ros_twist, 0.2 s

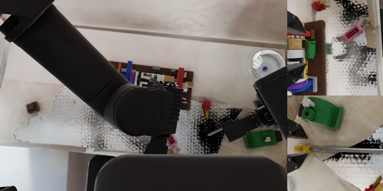R 300 -296 26, 15 -25 -96, 86 51 0, 32. L 289 -1 99, 28 -3 -96, 7 100 -1, 64. Camera 135 36 855, 21 2 -98, 9 -100 0

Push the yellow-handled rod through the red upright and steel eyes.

right_twist: {linear: {x: 0.004, y: -0.007, z: -0.030}, angular: {x: 0.00, y: 0.00, z: 0.00}}
right_gripper: {position: 0.033}
left_twist: {linear: {x: 0.000, y: 0.000, z: 0.000}, angular: {x: 0.00, y: 0.00, z: 0.00}}
left_gripper: {position: 0.064}
